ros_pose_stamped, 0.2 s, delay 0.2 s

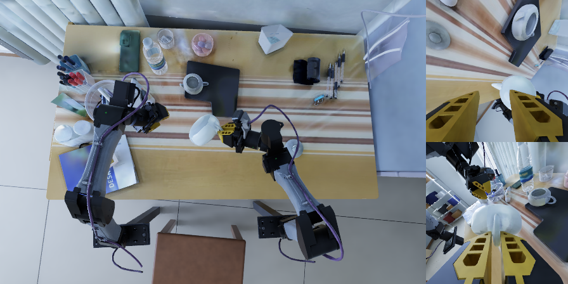R 352 -80 163, 33 90 -27, 77 -43 -48, 9. L 405 120 152, 4 -58 -82, 45 -72 53, 41. Camera 225 -36 1173, 9 -1 -100, -5 -100 1
right_pose: {position: {x: 0.3517, y: -0.0800, z: 0.1629}, orientation: {x: -0.750, y: -0.273, z: -0.389, w: 0.460}}
right_gripper: {position: 0.0087}
left_pose: {position: {x: 0.4052, y: 0.1203, z: 0.1518}, orientation: {x: 0.925, y: 0.227, z: -0.050, w: 0.299}}
left_gripper: {position: 0.0411}

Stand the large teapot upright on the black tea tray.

right_pose: {position: {x: 0.3711, y: -0.0995, z: 0.1685}, orientation: {x: -0.835, y: -0.066, z: -0.214, w: 0.502}}
right_gripper: {position: 0.0000}
left_pose: {position: {x: 0.4333, y: 0.1594, z: 0.1303}, orientation: {x: 0.967, y: 0.009, z: 0.172, w: 0.189}}
left_gripper: {position: 0.0403}
